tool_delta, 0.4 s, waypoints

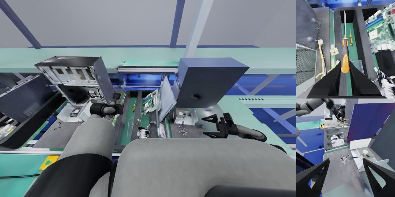R 330 466 225, -88 34 33, 35 0 94, 90. L -213 509 385, 7 79 61, 99 0 -11, 22. Base. Camera 603, 0 72 70, 100 1 0

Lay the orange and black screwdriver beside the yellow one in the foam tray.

R500500500500500500499 L550533561504503495485 B500500500
